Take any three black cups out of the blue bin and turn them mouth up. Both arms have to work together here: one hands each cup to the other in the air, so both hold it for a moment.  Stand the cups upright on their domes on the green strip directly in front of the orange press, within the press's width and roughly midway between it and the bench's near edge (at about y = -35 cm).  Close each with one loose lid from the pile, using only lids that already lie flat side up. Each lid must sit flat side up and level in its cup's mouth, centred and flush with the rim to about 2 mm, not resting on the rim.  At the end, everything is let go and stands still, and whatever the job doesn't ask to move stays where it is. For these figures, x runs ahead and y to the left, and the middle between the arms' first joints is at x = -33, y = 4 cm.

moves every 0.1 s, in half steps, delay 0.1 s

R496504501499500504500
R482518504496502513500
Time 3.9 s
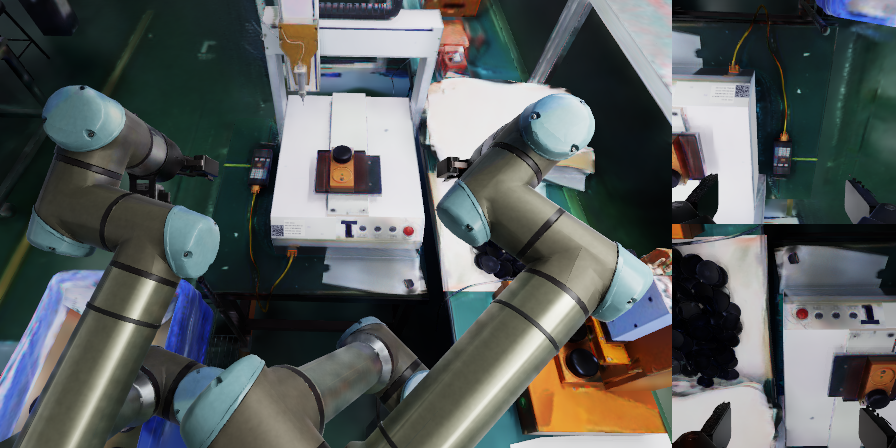C557 R565644369503587549400501504088 L428646371501588548400500502088

R460540508487502527500
R438560510478504541500
R415576510468506553500
R394580502459510561500
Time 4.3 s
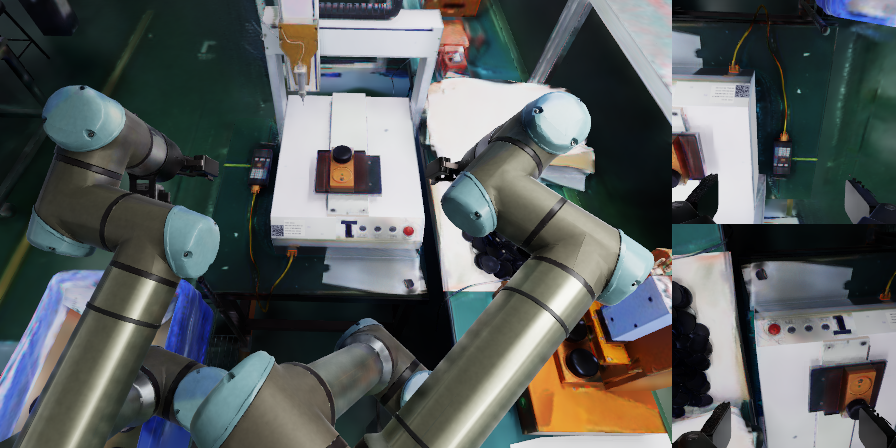C557 R557652370488591541402484507088 L428646371501588548400500502088

R373582492449514568500
R358576482438516571500
R346568470425520569500
R340552457411520566500
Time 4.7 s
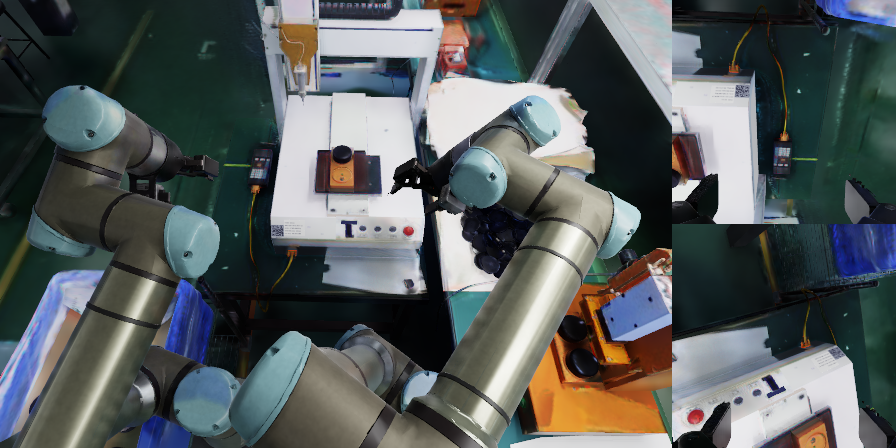C557 R534666368452587513418450527088 L428646371501588548400500502088

R338536447400522560500
R343516443390520553500
R353502442383520543500
R364486445376516533500
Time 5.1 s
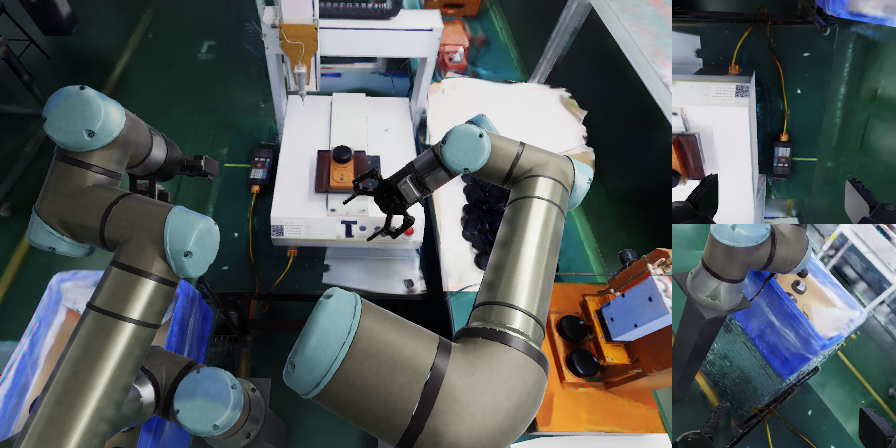C557 R505672358423558474443455569088 L428646371501588548400500502088

R374478452372512523500
R386470462374506513500
R396470472377500505500
R408472483383496496500
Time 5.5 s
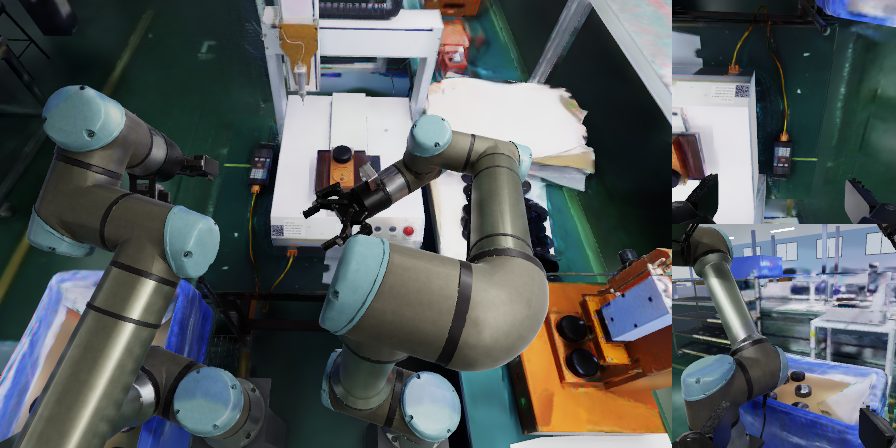C557 R483668350415515450451513587088 L428646371501588548400500502088

R417478491391494491500
R428484497403492488500
R438490502417490488500
R450496506431490489500
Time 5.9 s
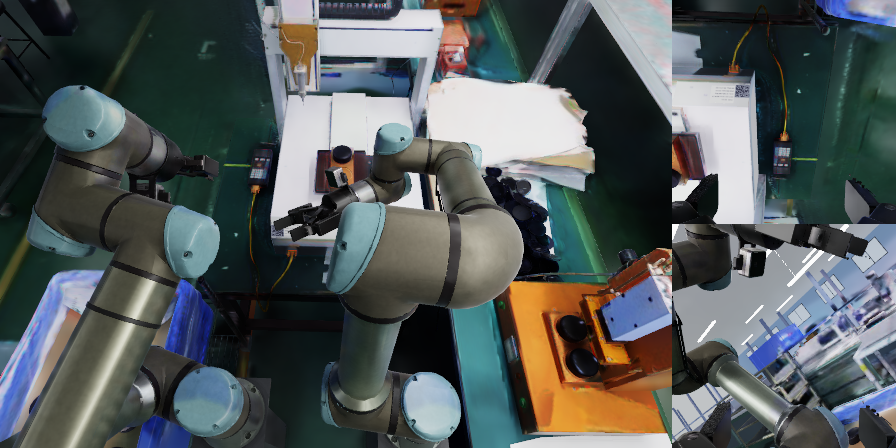C557 R469664348417484447451565558088 L428646371501588548400500502088

R463498505451492489500
R476500504470496492500
R490500501487498498500
hold
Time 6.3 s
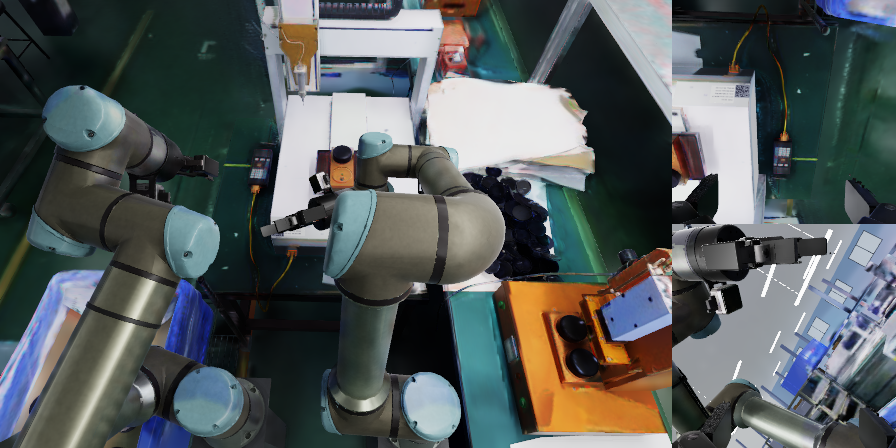C557 R462664349418474449453581534088 L428646371501588548400500502088

hold
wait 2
L494504500
L479520504497500503500
L455542505494498508500
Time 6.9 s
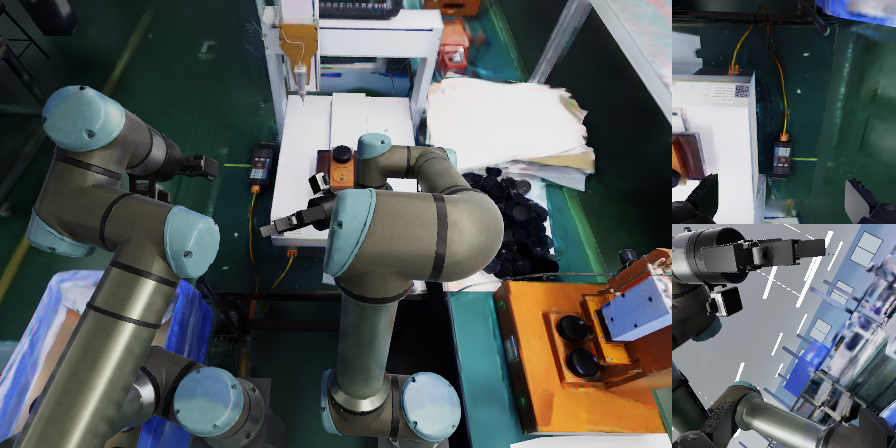C557 R462664349418473450453581533088 L427646371501588548400500502088

L428566506490498513500
L402584499486496514500
L380602491481498515500
L363618473478496515500
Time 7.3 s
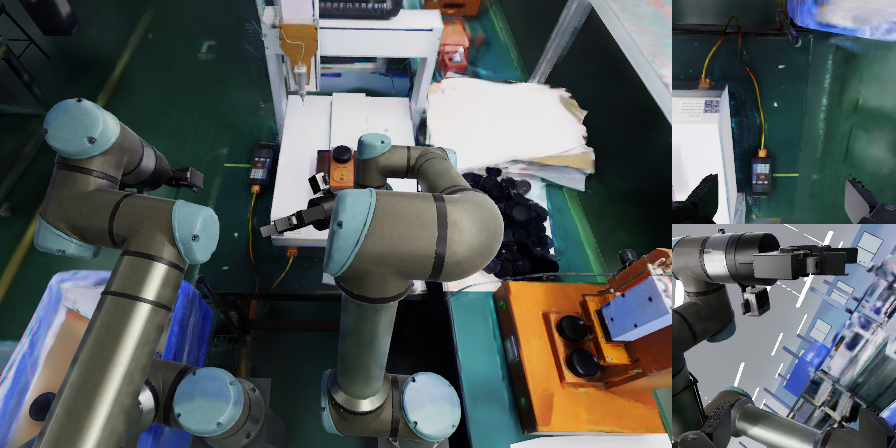C557 R462664349418473450453581533088 L413658371494591542400493501088

L348632452477498514500
L342642427474496511500
L342648402473498507500
L351652377472498502500
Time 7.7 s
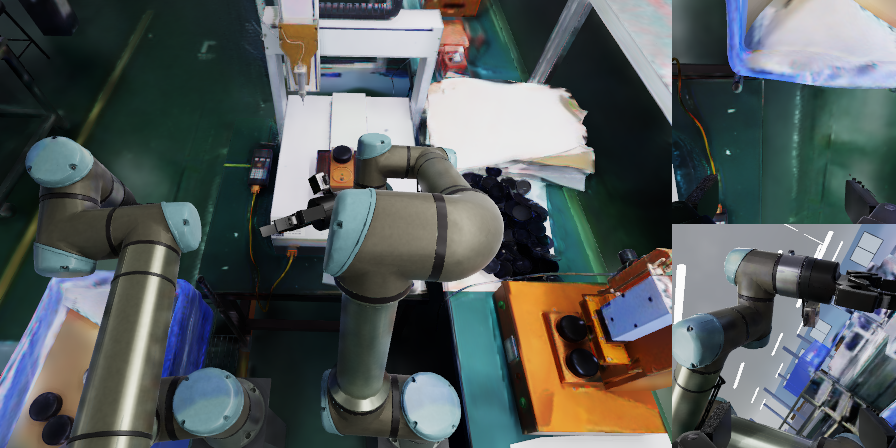C557 R462664349418473450453581533088 L387681362486595528401485500088

L364652353473498498500
L386646338475498494500
L410638326478500491500
L434628325482500487500
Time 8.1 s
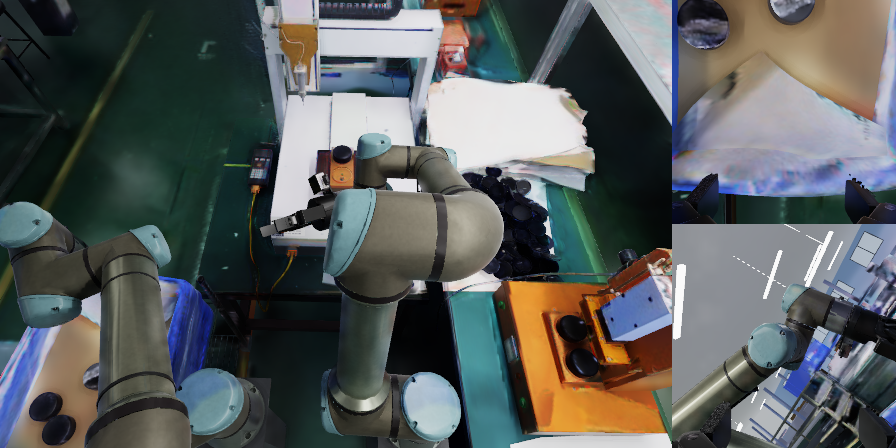C557 R462664349418473450453581533088 L363708335487599511401487502088

L461618329485500487500
L481602344489498486500
L499586363492500489500
L505568387495498489500
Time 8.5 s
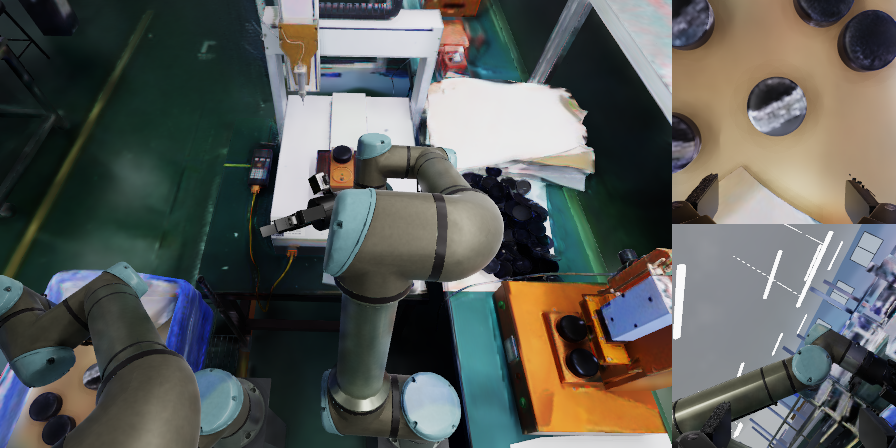C557 R462664349418473450453581533088 L356729306495600502400495502088

L510550415496500493500
L507530449497500494500
L505514479
L501504496
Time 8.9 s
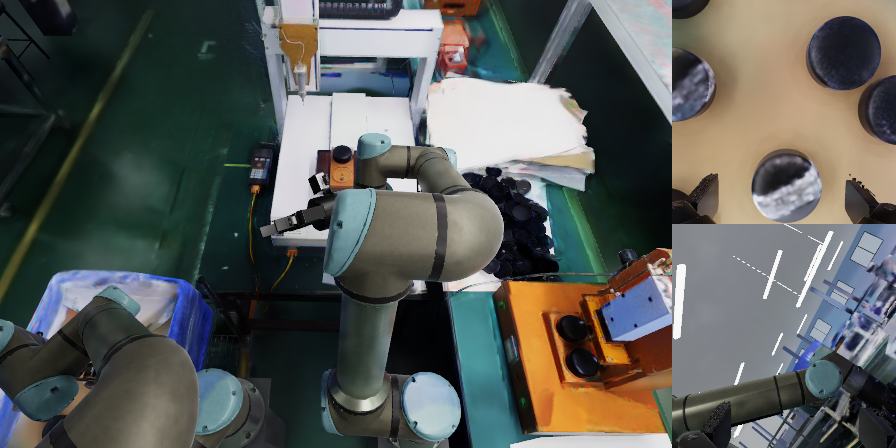C557 R462664349418473450453581533088 L357737292500600500400500502088

hold
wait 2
L498506507500500500491
L495512515500500500491
L493520521500500500492
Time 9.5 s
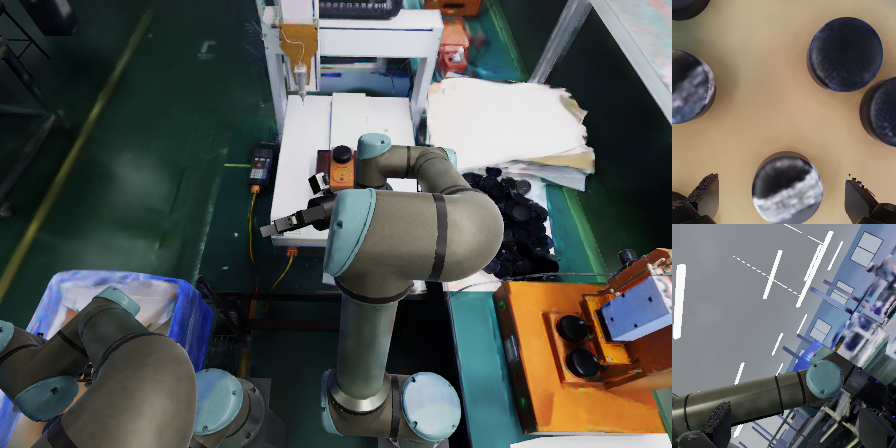C557 R462664349418473450453581533088 L357738292500600500400500502083

L494522520
L496524513
L497526508
L499528504
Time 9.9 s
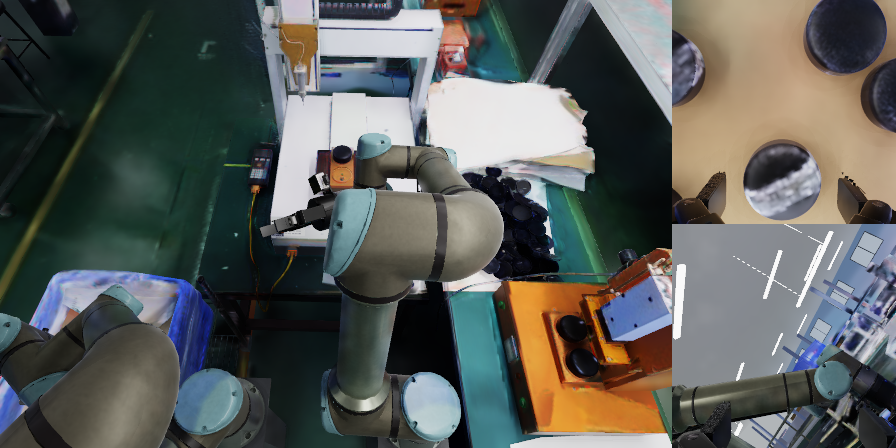C557 R462664349418473450453581533088 L356741295500600500400500503079

L500530503
L500524500
L500518500
L500512500
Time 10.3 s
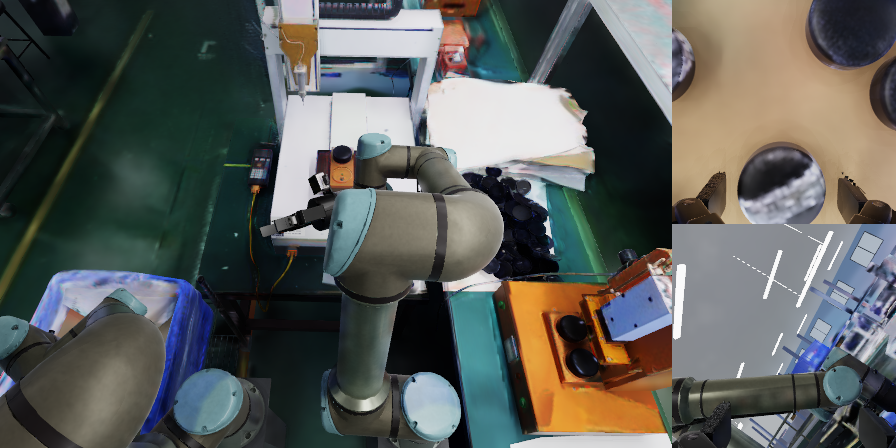C557 R462664349418473450453581533088 L356746296500600500400500503079

L500510500
L500506500500498500460
L500500500500498500460
L500498500500500500460
